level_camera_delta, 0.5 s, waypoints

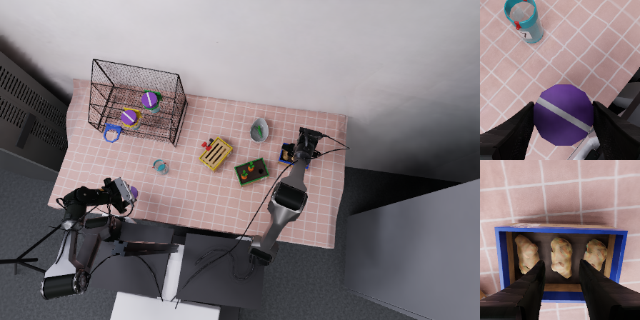R 249 1148 379, 3 99 10, 97 0 -25, 35. L -420 1093 199, 36 91 23, 52 1 -85, 59. Camera 1212, 1 96 29, 100 -1 0

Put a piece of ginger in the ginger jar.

R501528506502500500498 L500500500500500500459
